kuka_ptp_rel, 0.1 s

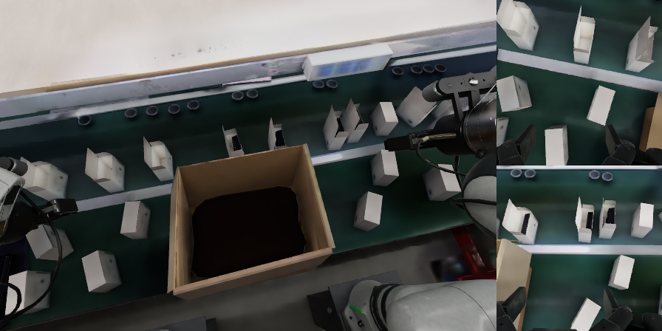R joints -2 -63 -9 -163 -5 126 -5, 344 -368 381, 45 0 -89, -2 -100 -1, 89. L joints 16 -49 5 -162 1 132 8, 351 433 322, 33 6 -94, 19 -98 1, 80. Camera 127 42 852, 44 -9 -89, -21 -98 0

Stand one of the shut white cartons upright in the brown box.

L: PTP_REL {A1 0.84, A2 2.55, A3 0.41, A4 0.88, A5 0.43, A6 0.53, A7 -0.40}
L: GRIP(80.2)
